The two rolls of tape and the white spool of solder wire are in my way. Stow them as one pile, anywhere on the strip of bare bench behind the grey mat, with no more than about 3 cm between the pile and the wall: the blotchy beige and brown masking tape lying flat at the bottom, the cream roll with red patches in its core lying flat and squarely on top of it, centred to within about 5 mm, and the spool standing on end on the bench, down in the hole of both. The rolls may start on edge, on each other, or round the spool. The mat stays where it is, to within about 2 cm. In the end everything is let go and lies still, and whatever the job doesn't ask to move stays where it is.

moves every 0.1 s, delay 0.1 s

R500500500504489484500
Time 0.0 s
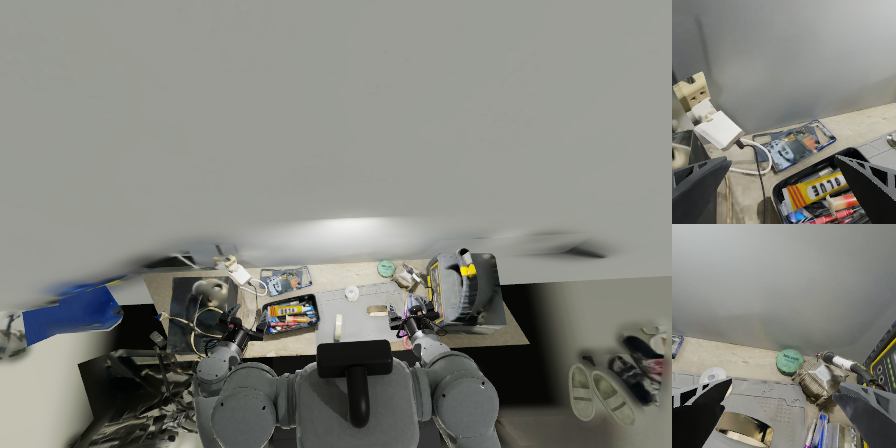C567 R556811320481558579597501523080e585743199 L437812314521557580597497477079e451748192

R500500500508477469500
R497499499509472464500
R497500499509472464500
R495500499509471464500
R496500500510471464500
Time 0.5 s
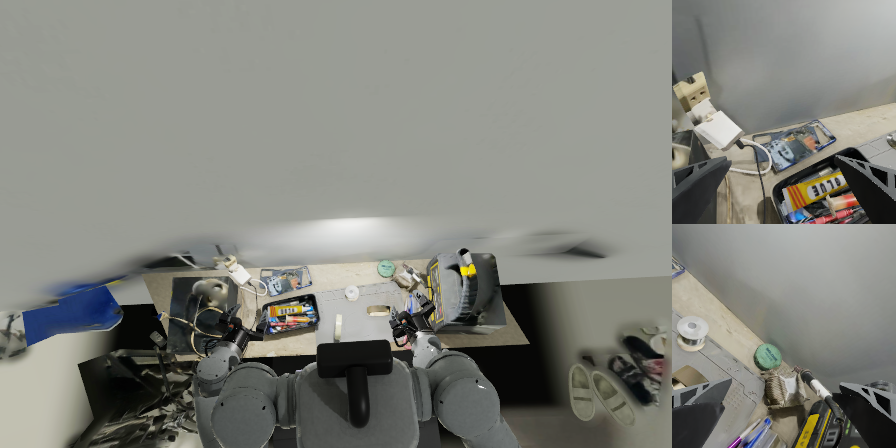C567 R556811320482558579566447554080e601740206 L437812314521557580597497477079e451748192

R497500500510472464500
R498501499509472463500
R497501498509472463500
R497500499509472464500
R497501499509472464500
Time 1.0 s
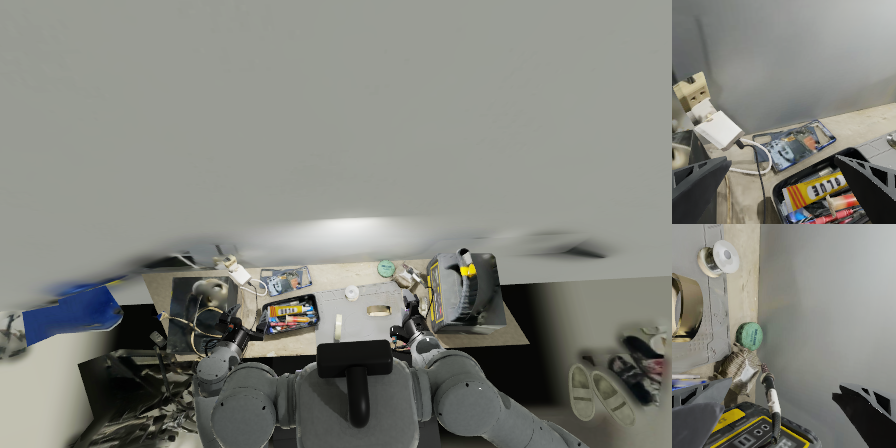C567 R556811320482557580487418556080e618735223 L437812314521557580597497477079e451748192

R498500500509472463500
R490513495508480479490
R483524492507487496490
R489522492502494501494
R490521493502495501484
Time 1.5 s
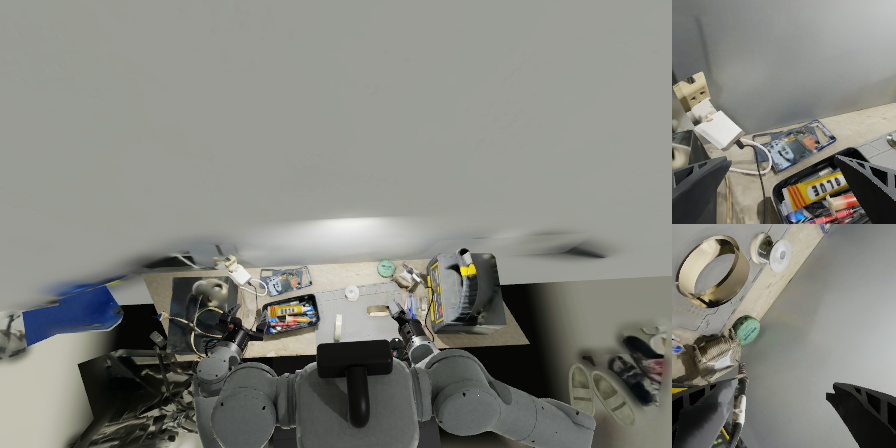C567 R552817318475554580440426531071e622736233 L437812314521557580597497477079e451748192

R483524492505492503485
R481533487505490502491
R489522493503494501500
R489521494503494502485
R484523492505492503485
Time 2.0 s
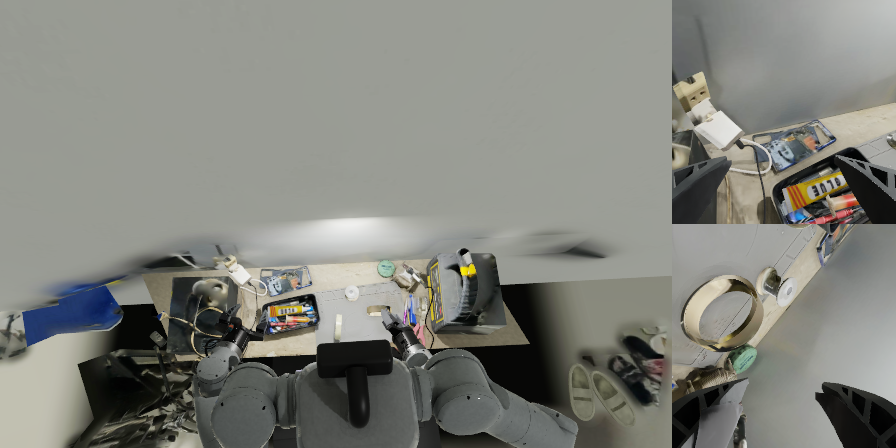C567 R545827315463547580440422518052e617744231 L437812314521557580597497477079e451748192

R485527490504492502491
R487522493503494502500
R490517495502495501489
R490513495502496501489
R491510496502497501494
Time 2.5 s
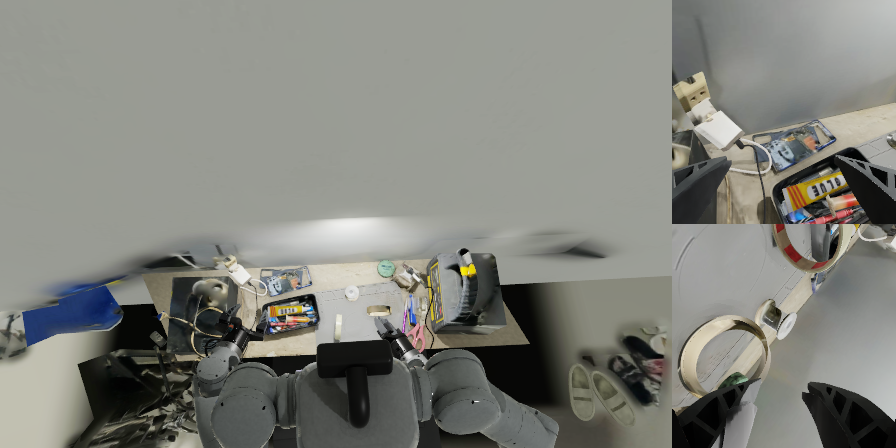C567 R539838311452541578441420506034e611751231 L437812314521557580597497477079e451748192

R492508496501497501500
R494506497501497501500
R495505498
R495506497501498501500
R494505497
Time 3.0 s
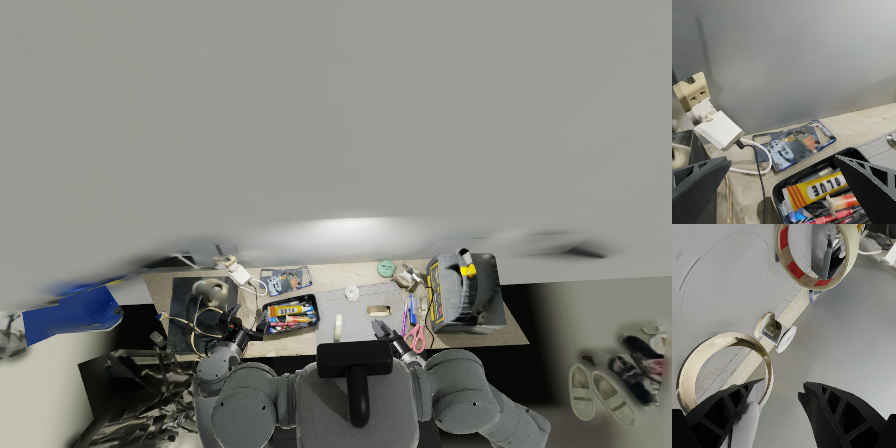C567 R536841310448538577442419501031e608754231 L437812314521557580597497477079e451748192

R496505497501498501500
R495503498
R498503499
R498500499
hold
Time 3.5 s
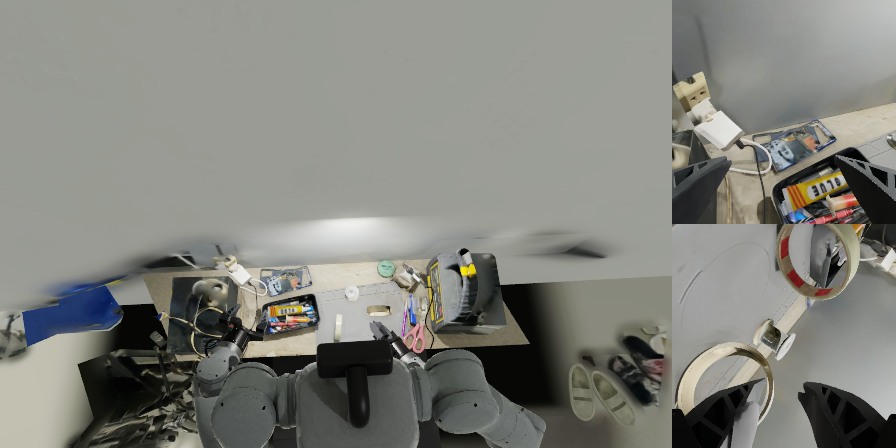C567 R535843309447537576443418499031e606756232 L437812314521557580597497477079e451748192

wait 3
R498507507
R499515515
R500512521500500500495
R500505522500500500495
R500501520
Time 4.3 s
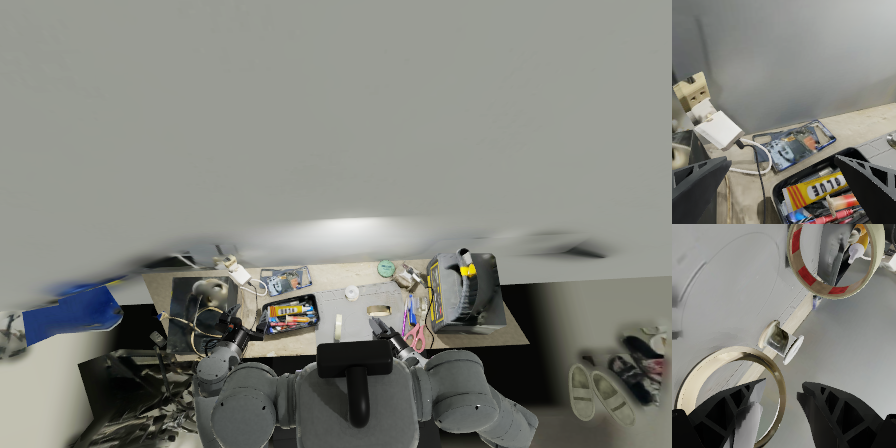C567 R534847314446537575443418499028e604759234 L437812314521557580597497477079e451748192

R501501517
R501500510
R501500505
R501500502500501499474
R501500502500501500474
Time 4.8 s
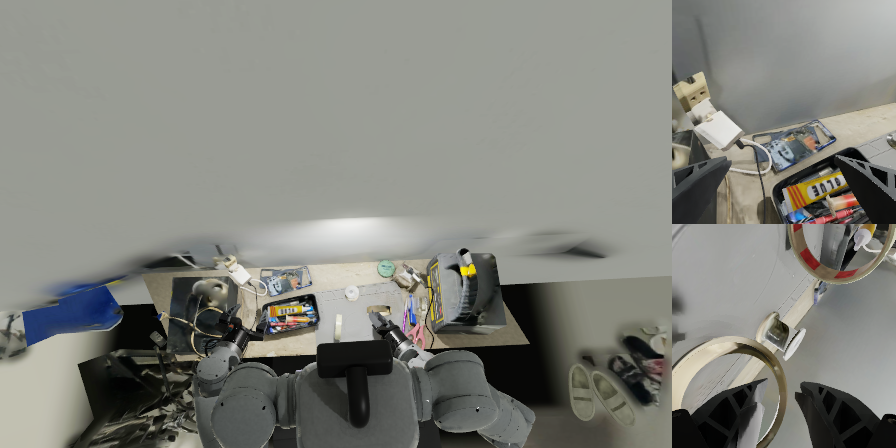C567 R534847318446537575443418499020e603760237 L437812314521557580597497477079e451748192

R500499502501500500487
R501500501500500500493
R501500502500500500493
R501500502500500500493
R501492502
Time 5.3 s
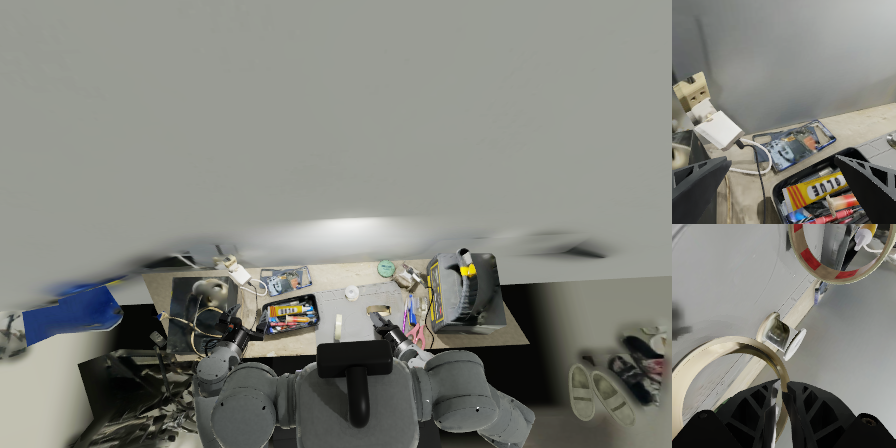C567 R534847318446537575443418499008e603760237 L437812314521557580597497477079e451748192

R501485501
R502481501
R502481501
R502488501
R502496501
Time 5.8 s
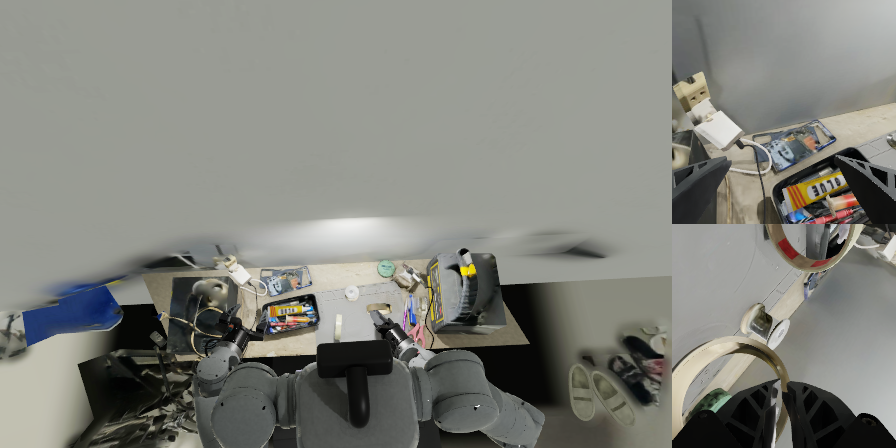C567 R533840319445537575443418499008e607757236 L437812314521557580597497477079e451748192

R503501501
R503500501
R503500501
R503500502
R502500502
R502500502
R502500502
R502500502
R502500502
R502500501
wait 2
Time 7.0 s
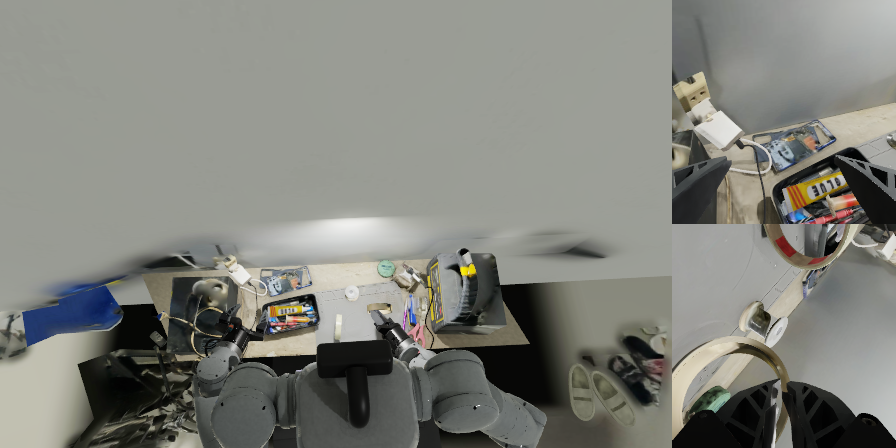C567 R534839319445537575443418499008e607756235 L437812314521557580597497477079e451748192

hold
R501500500489508514493
R500500500478515529493
R498498500475517535493
R499499500475518535493
R499499500476518534493
R498499499475517535493
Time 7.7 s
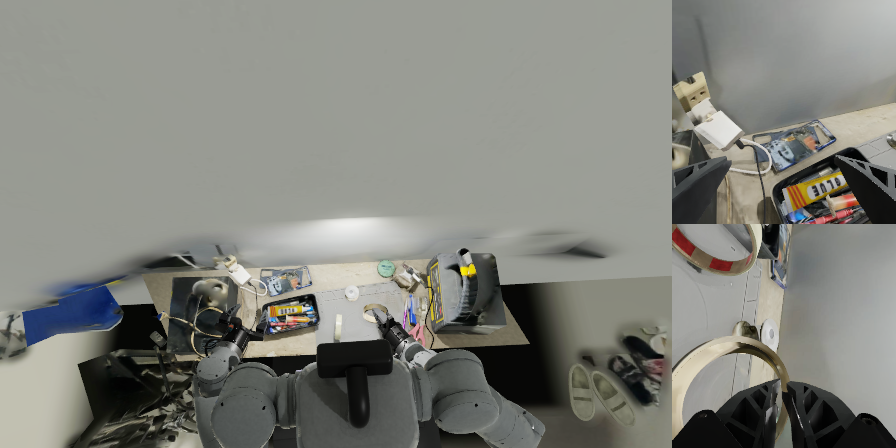C567 R535840319446537576497410543008e605756231 L437812314521557580597497477079e451748192

R499499500475517535493
R500499500475517534493
R499499499475517534493
R499499500475517534493
R499499500475517534493
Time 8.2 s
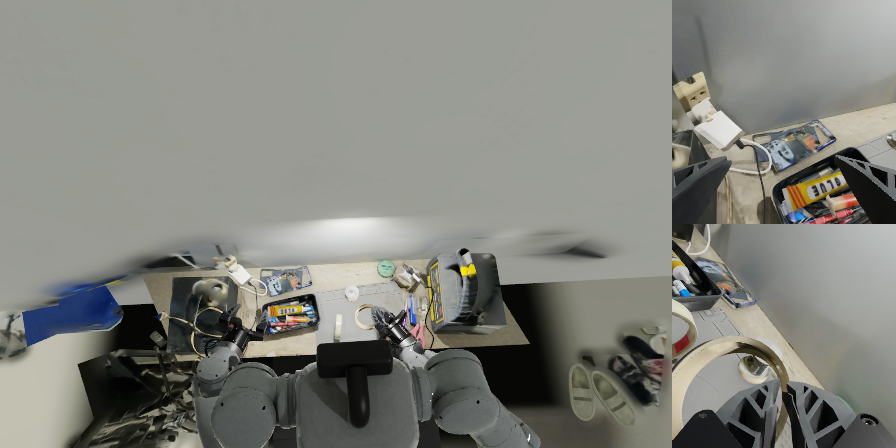C567 R534840319446538575561457566008e601757226 L437812314521557580597497477079e451748192

R499498500475518534493
R492494512483510518493
R484490523491501501493
R486487522498499498493
R485488523498499498493
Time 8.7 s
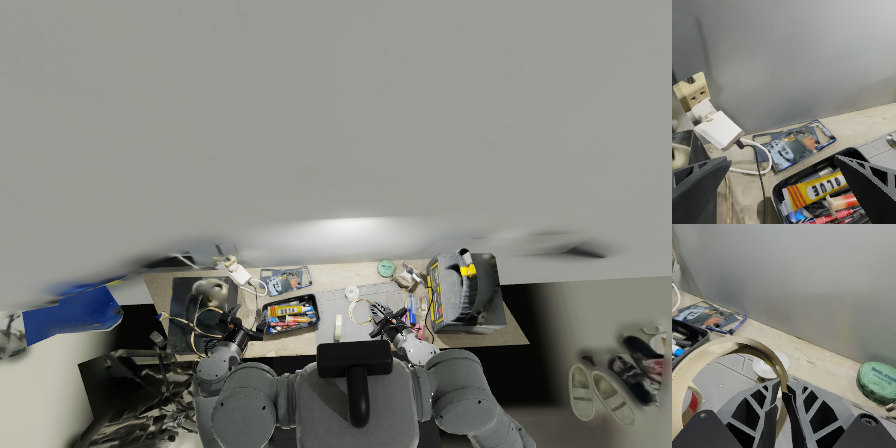C567 R531838324447543573581500559008e599759226 L437812314521557580597497477079e451748192

R483493525494499496493
R476485534495498496493
R483489521497498498493
R483495521497498498493
R480505524494498495493
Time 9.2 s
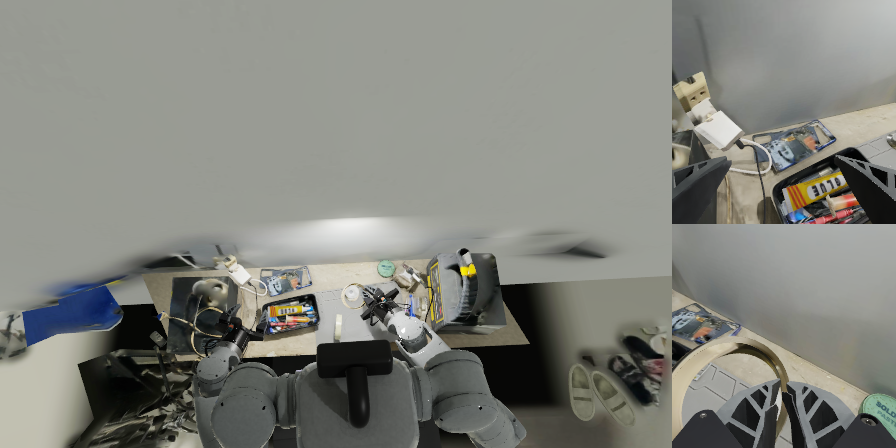C567 R525836335449554567579500561008e596763234 L437812314521557580597497477079e451748192

R475502533494498495493
R483499522497499498493
R484505520497499498493
R483517520494498495493
R478517528494498495493
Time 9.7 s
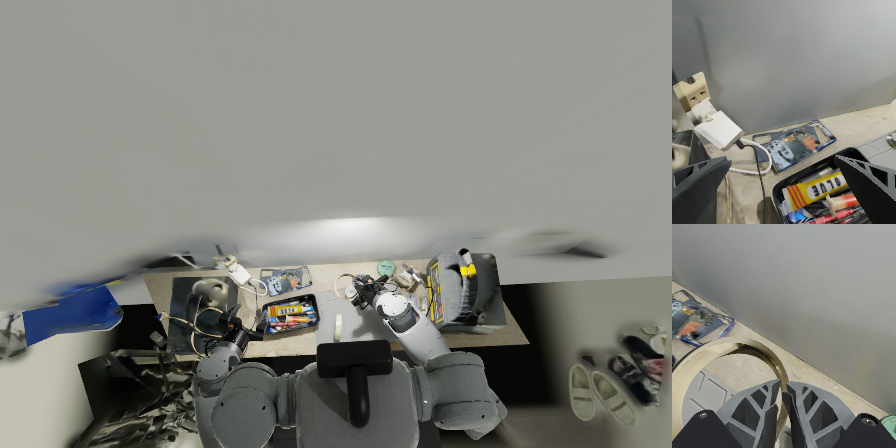C567 R518840346452565560578500563008e589770245 L437812314521557580597497477079e451748192

R485508519497499497493
R485511516496498497493
R485521517494498495493
R482520522495498496493
R486513516497499497493
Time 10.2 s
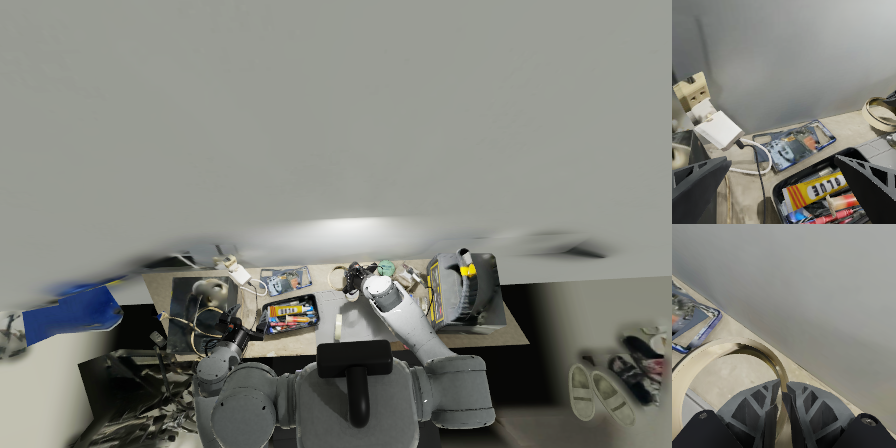C567 R512849355456574552576500564008e580773259 L437812314521557580597497477079e451748192

R491513511
R493514509499499499493
R494514507
R494510507499499499493
R494508504
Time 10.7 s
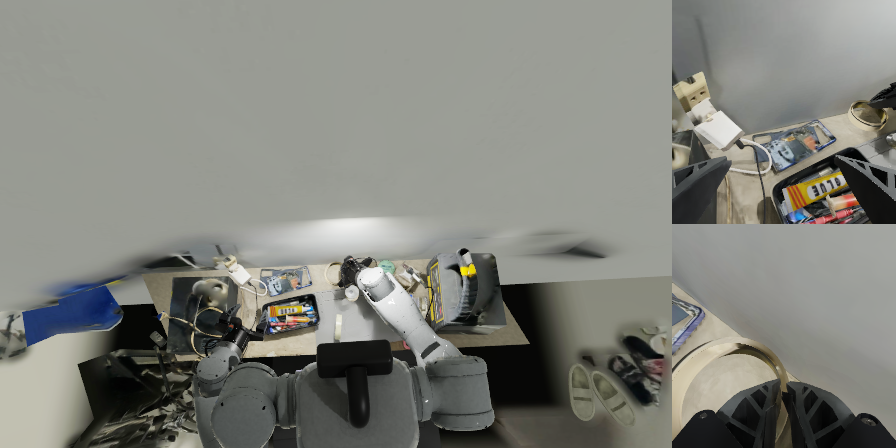C567 R509856361458576549576500565008e573773268 L437812314521557580597497477079e451748192

R495504503
R496504501
R496506500
R496506500
R496506500
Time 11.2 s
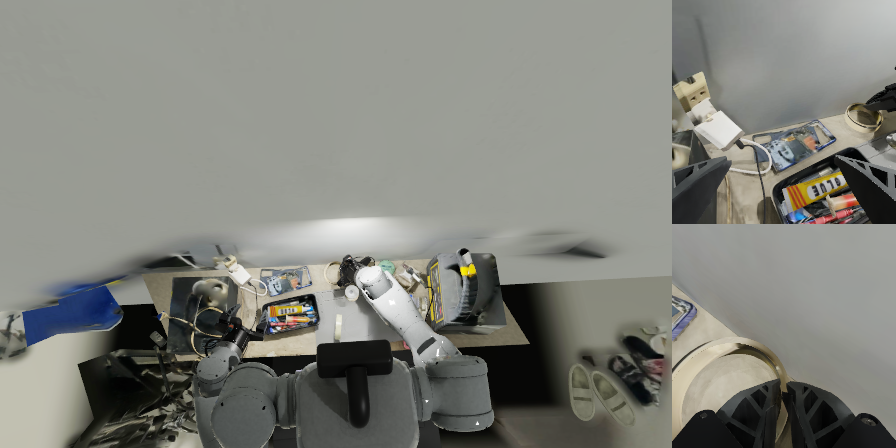C567 R508859362459577549576500565008e571773270 L437812314521557580597497477079e451748192

R496506500
R496504499
R496501499
R496499500
R497499499
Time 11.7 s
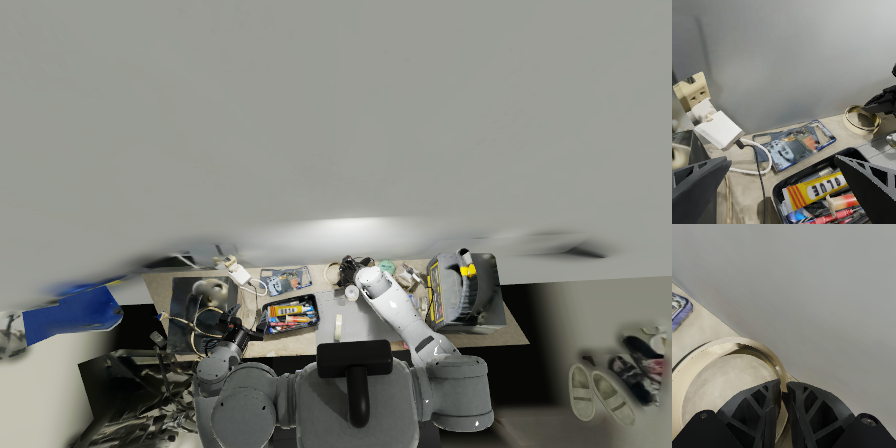C567 R508861362459577549576500565008e570773271 L437812314521557580597497477079e451748192

R498500499
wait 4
R499501497
R499502495
R500502495
R500503498
R500504500
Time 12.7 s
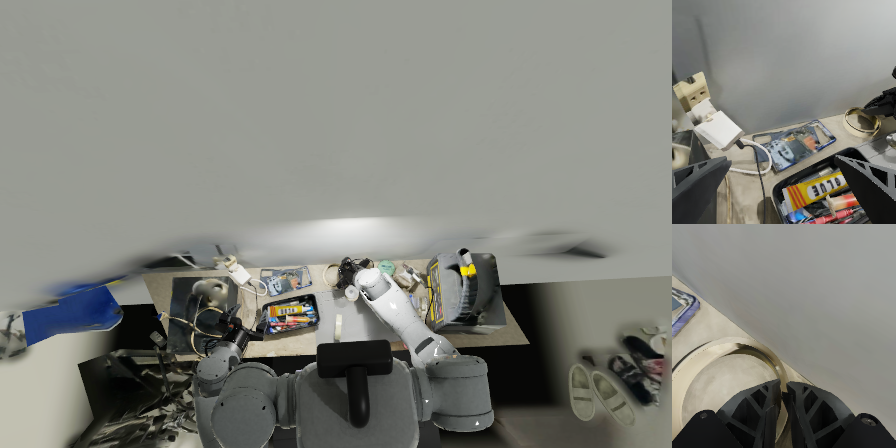C567 R507861361458577548575500566008e570773271 L437812314521557580597497477079e451748192

R501505500
R500503501
R500503501
R500500500
R500500500
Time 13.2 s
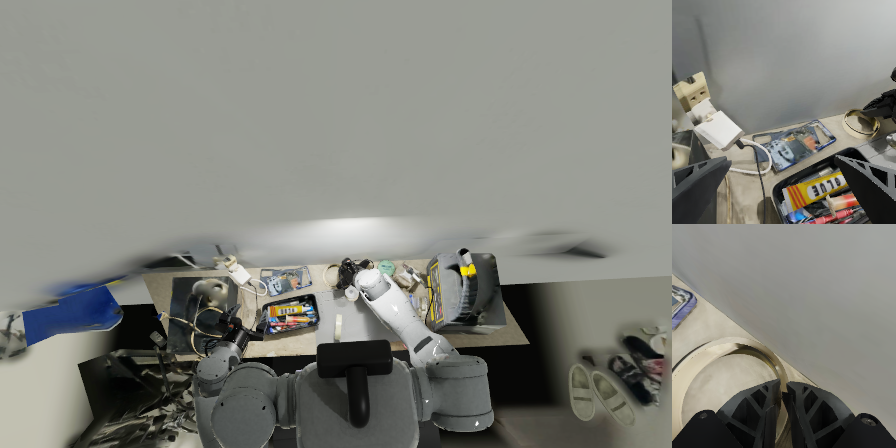C567 R507863361458577548575500566008e569773271 L437812314521557580597497477079e451748192

hold
hold
hold
R500500500500500500514
R500500500500500500506
hold
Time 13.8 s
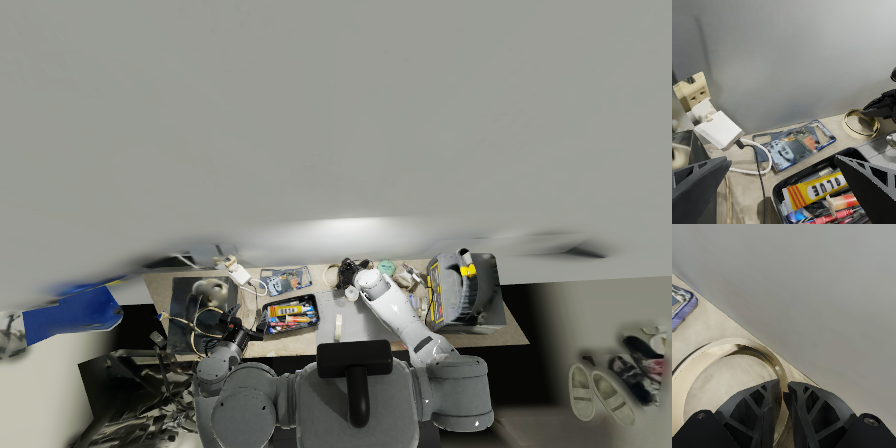C567 R507863361458577548575500566013e569773271 L437812314521557580597497477079e451748192

hold
hold
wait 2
R501485499500500500504
R501471497499500499500
R506462486498499498521
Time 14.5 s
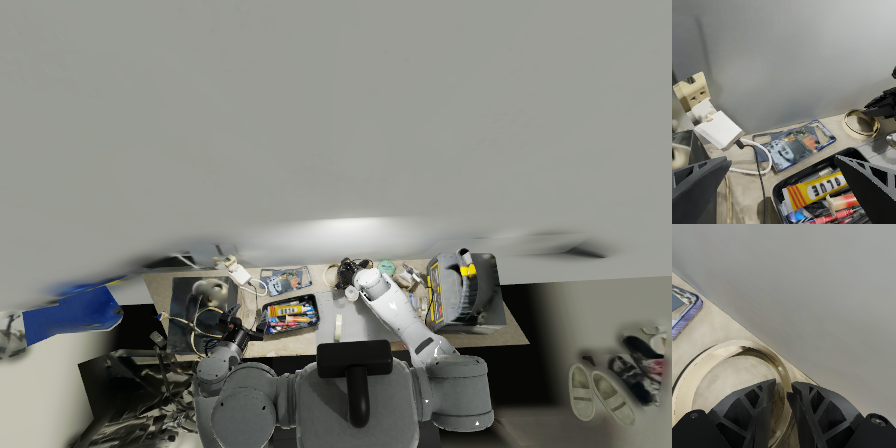C567 R507859360458578547575500566016e571773269 L437812314521557580597497477079e451748192

R511461474497499497519
R514471468497499497527
R512481471498499498517
R512489475498499499509
R510491481
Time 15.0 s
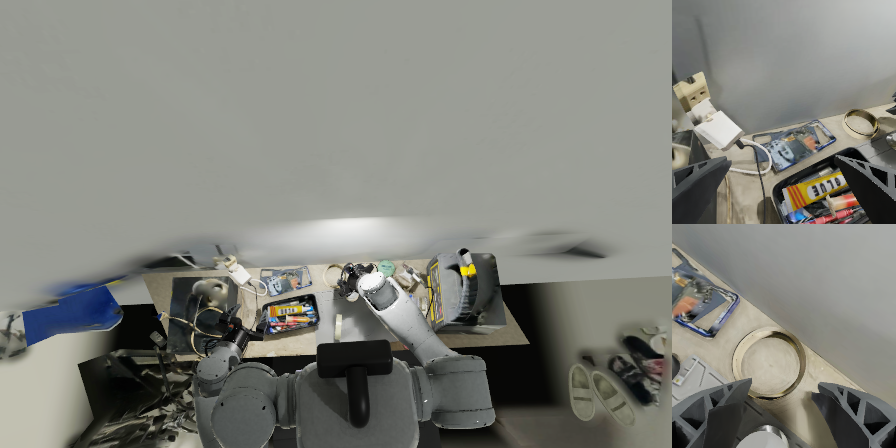C567 R511845348461581543574500568050e580773259 L437812314521557580597497477079e451748192

R508494488499500499500
R507499489499500498513
R506502491499500499513
R506504490499500499508
R506503492
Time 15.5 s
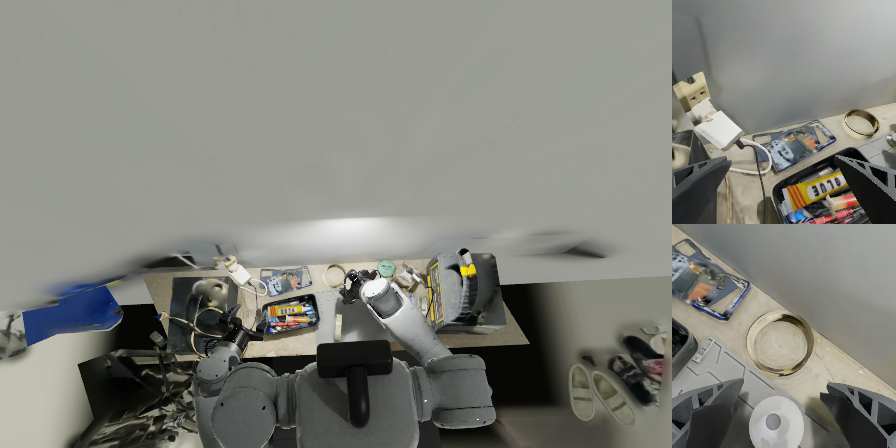C567 R513844341461583541573500568063e584772254 L437812314521557580597497477079e451748192

R505502494
R505502495500500499500
R505502495
R505502495499500499500
R505502495
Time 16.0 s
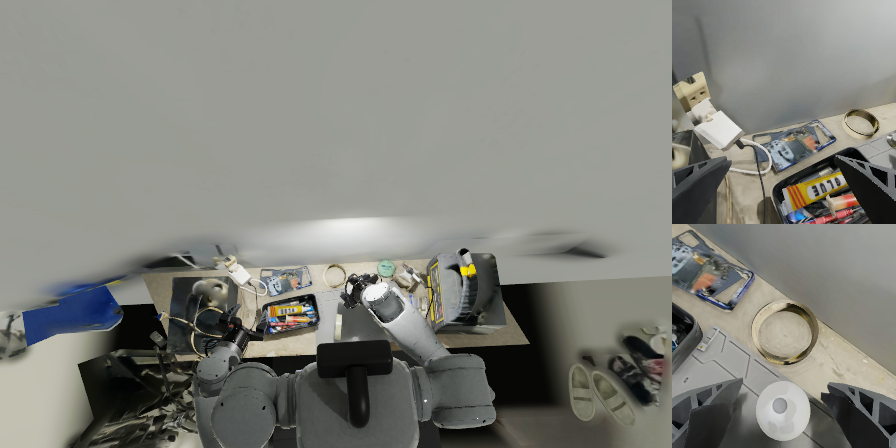C567 R515845338462583540573500568063e585772252 L437812314521557580597497477079e451748192

R503501498
R502501499
R502500501
R502500501
R502500501
R502500500
R502500500
R502500501
R502500501
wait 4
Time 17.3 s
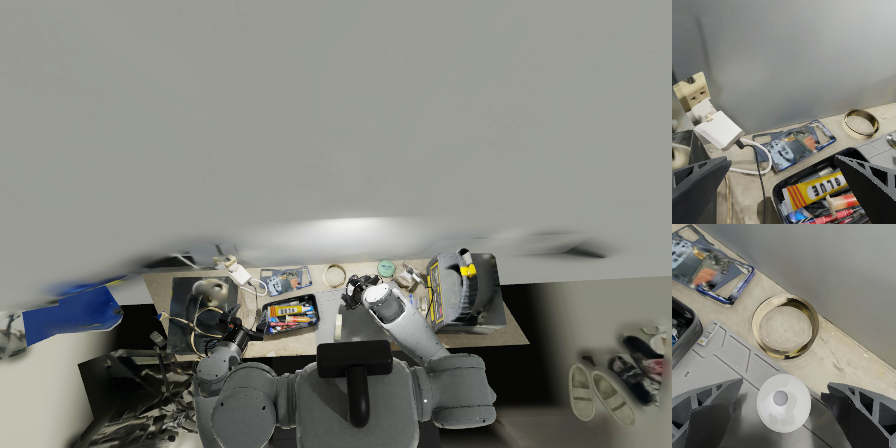C567 R515845337463584540573500568063e585772251 L437812314521557580597497477079e451748192

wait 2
R500510500
R499521500
R499525498
R497522497
R497518499
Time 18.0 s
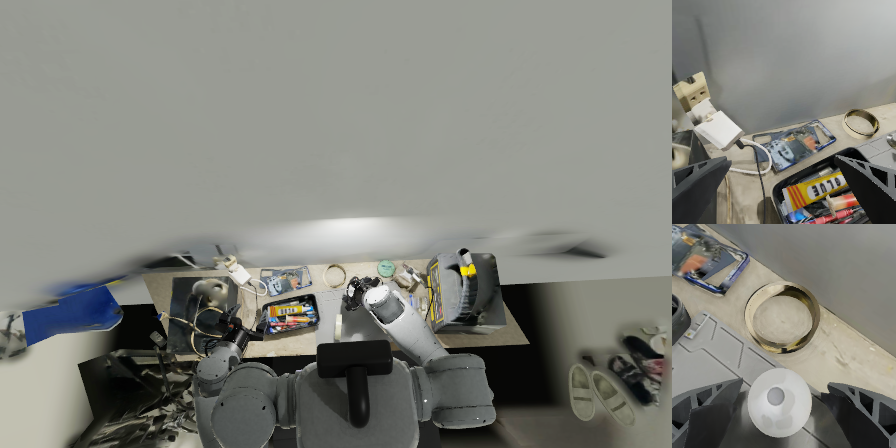C567 R516852338463584540573500568063e584772252 L437812314521557580597497477079e451748192

R497515499
R497508499500499500475
R498502499500499500475
R497499500500500500485
R498500500500500500489
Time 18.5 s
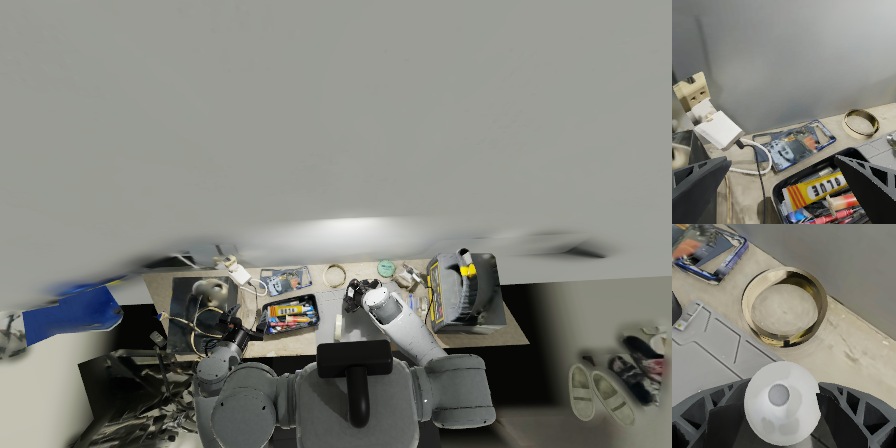C567 R516857337463584540573500568050e583773253 L437812314521557580597497477079e451748192

R498500500500500500489
R498499500500500500489
R498492500
R498485500
R498480501
R500481500
R500488500
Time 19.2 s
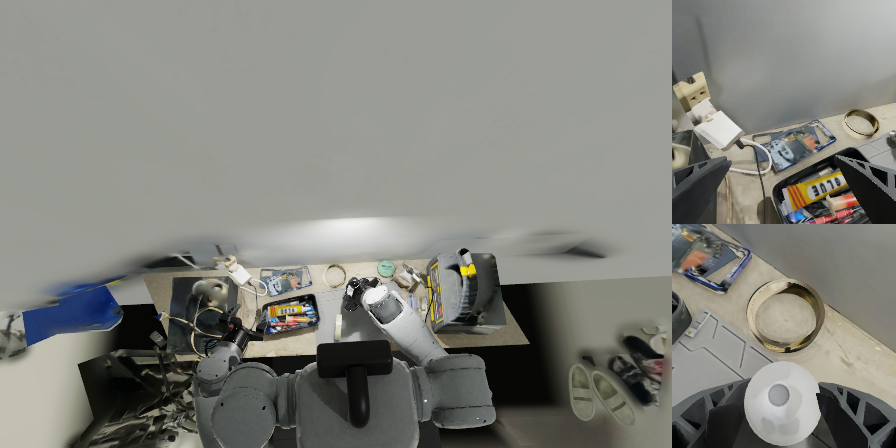C567 R515852337463584539573500568050e583772252 L437812314521557580597497477079e451748192

R500496500
hold
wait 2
R491494508
R483487517
R473483526
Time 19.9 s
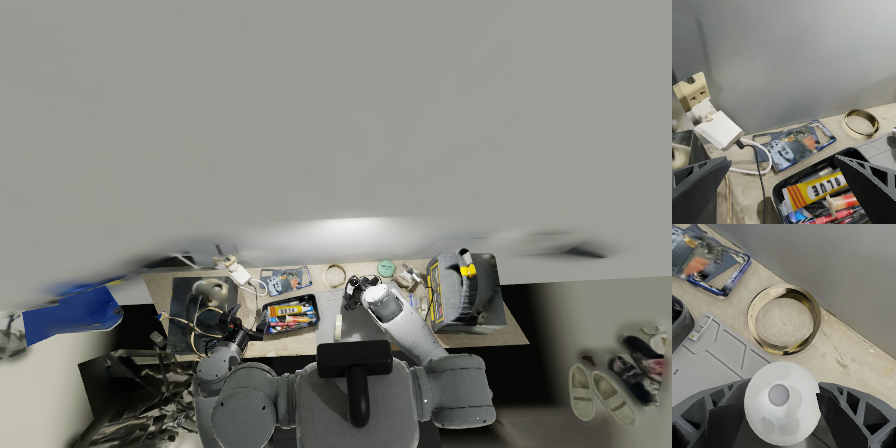C567 R514849339464585539573500568050e583772254 L437812314521557580597497477079e451748192

R471486526
R473489523
R476500522
R479510521
R482513517
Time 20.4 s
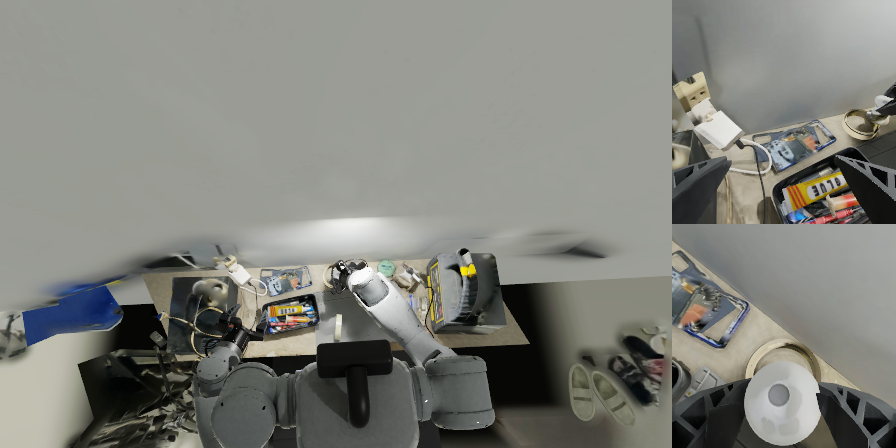C567 R503846351463584540573500568050e574774264 L437812314521557580597497477079e451748192

R489513510
R494513504
R498513500
R497510500
R497507501
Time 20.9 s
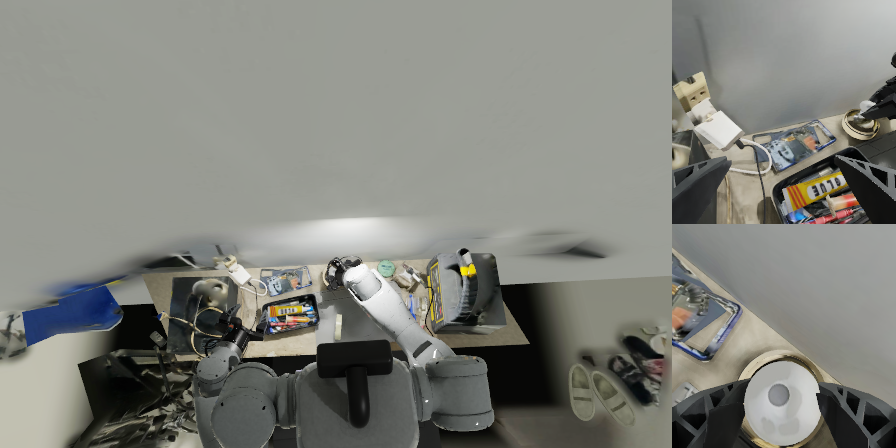C567 R501853354463584540573500568050e568774268 L437812314521557580597497477079e451748192

R497504500
R497503500
R496504500
R497506500
R497506500
